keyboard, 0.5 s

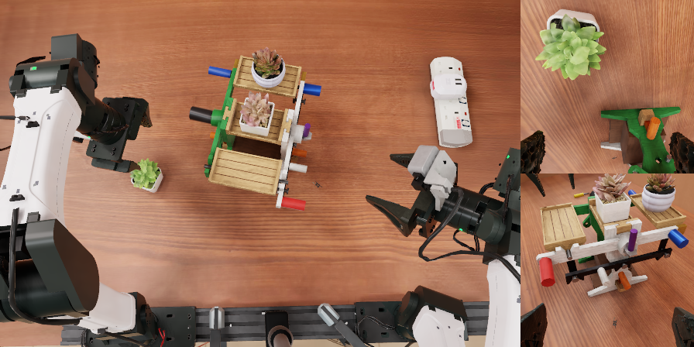R 185 643 189, -77 41 49, 53 -1 85, 75. L -222 727 281, 28 96 4, 22 -11 97, 73. Camera 880, -1 95 30, 100 1 0

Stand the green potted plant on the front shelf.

L> a32 f40 k6 e3 l7
